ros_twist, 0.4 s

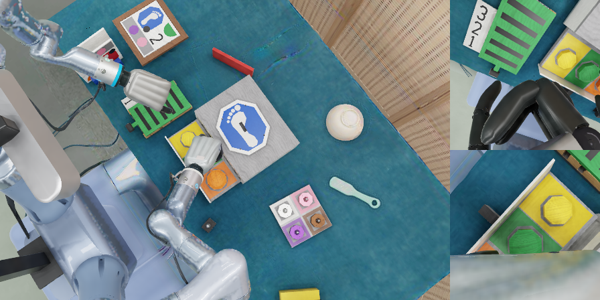R 350 23 92, -17 19 -97, 74 67 0, 62, tips -26 81 130, -41 130 149, -39 76 93, -50 75 74, -64 75 60. L 326 203 180, -15 -9 -98, 50 -86 0, 65, tips 15 84 133, 33 135 152, 30 71 85, 43 79 70, 57 75 56. Camera 304 -154 1217, 10 14 -99, 82 -58 0

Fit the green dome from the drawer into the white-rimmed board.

right_twist: {linear: {x: 0.000, y: -0.002, z: -0.020}, angular: {x: 0.00, y: -0.01, z: 0.00}}
right_gripper: {position: 0.068}
right_thumb: {thumb_x: 0.000, thumb_y: 0.000, thumb_z: 0.000}
right_index: {index_x: 0.000, index_y: 0.000, index_z: 0.000}
right_middle: {middle_x: 0.000, middle_y: 0.000, middle_z: 0.000}
right_ring: {ring_x: 0.000, ring_y: 0.000, ring_z: 0.000}
right_little: {little_x: 0.000, little_y: 0.000, little_z: 0.000}
left_twist: {linear: {x: 0.000, y: 0.000, z: 0.000}, angular: {x: 0.00, y: 0.00, z: 0.00}}
left_gripper: {position: 0.072}
left_thumb: {thumb_x: 0.000, thumb_y: 0.000, thumb_z: 0.000}
left_index: {index_x: 0.000, index_y: 0.002, index_z: 0.000}
left_middle: {middle_x: 0.000, middle_y: 0.000, middle_z: 0.000}
left_ring: {ring_x: 0.000, ring_y: 0.000, ring_z: 0.000}
left_little: {little_x: 0.000, little_y: 0.000, little_z: 0.000}
